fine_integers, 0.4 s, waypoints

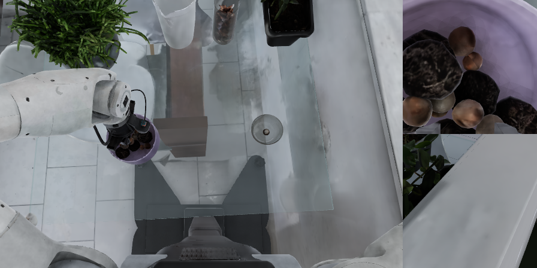R 563 -500 409, 72 41 -56, 50 -87 1, 80. L 324 235 98, -15 4 -99, -95 27 15, 29. Camera 157 12 855, 22 0 -97, 0 -100 0
56319,-49999,40869,-24953,-6750,-13306,7960,32444,23491,9752,18376,-24227,-1820,2887

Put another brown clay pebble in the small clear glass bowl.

56319,-50000,40869,-24953,-6750,-13306,7960,32345,24226,9792,18311,-24274,-1806,2937
